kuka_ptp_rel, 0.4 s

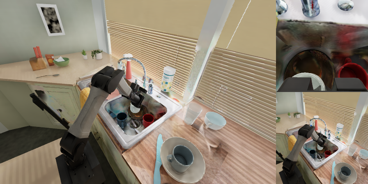R joints 22 142 84 9 13 13, 503 177 -39, 67 4 -74, 8 -100 2, 8. Camera 47 -316 611, 53 60 -59, 77 -64 5

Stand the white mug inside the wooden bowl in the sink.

PTP_REL {A1 0.04, A2 0.57, A3 0.30, A4 0.22, A5 0.05, A6 0.03}
GRIP(0.0)
